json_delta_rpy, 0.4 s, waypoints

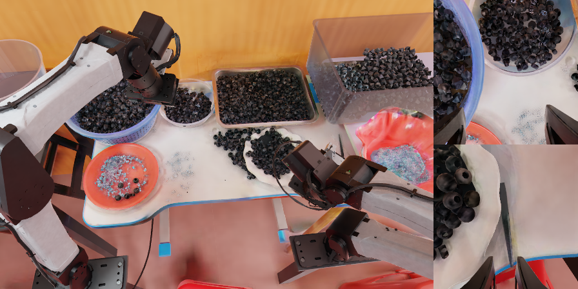R 151 -259 41, 40 -11 -91, -62 -76 -18, 18. L 368 89 179, 38 -10 -92, -27 -96 0, 59. Camera -110 5 708, 52 -6 -85, -11 -99 1

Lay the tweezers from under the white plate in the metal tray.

{"right": {"position": {"x": 2.1, "y": -2.0, "z": -30.5}, "rotation": {"roll": -5.5, "pitch": 7.6, "yaw": -1.7}}, "left": {"position": {"x": -0.1, "y": 0.2, "z": 0.1}, "rotation": {"roll": 0.0, "pitch": -0.1, "yaw": 0.0}, "grip": 0.61}}
